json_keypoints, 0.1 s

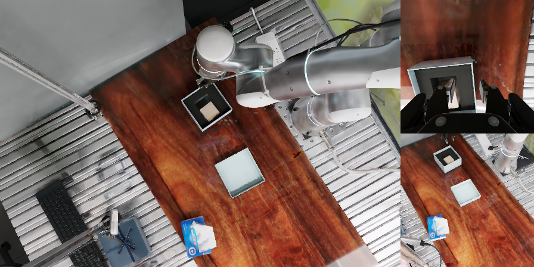R 303 -291 145, -1 0 -100, -100 -2 1, 40. Camera 488 -27 1503, -4 -8 -100, -88 47 0
{"arm": {"points": [303.8, -291.3, 265.2, 332.8, -290.7, 144.9, 272.8, -291.7, 145.4]}}

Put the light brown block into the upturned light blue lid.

{"arm": {"points": [318.5, -270.4, 253.4, 347.3, -268.6, 133.1, 287.5, -272.2, 133.6]}}
